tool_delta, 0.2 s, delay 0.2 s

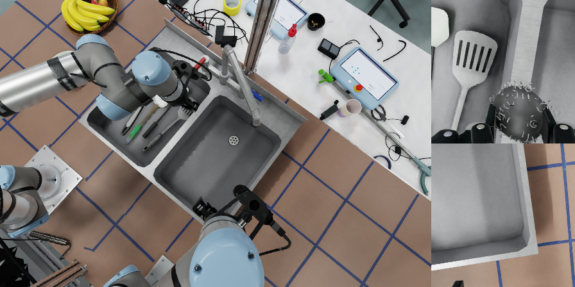R 9 547 -96, -1 100 -1, 70 0 -71, 88. L -108 744 275, 15 99 7, 87 -9 -49, 38. Camera 976, -1 98 18, 100 1 0

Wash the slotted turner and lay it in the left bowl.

R500500500500500500499 L457605614505519516462
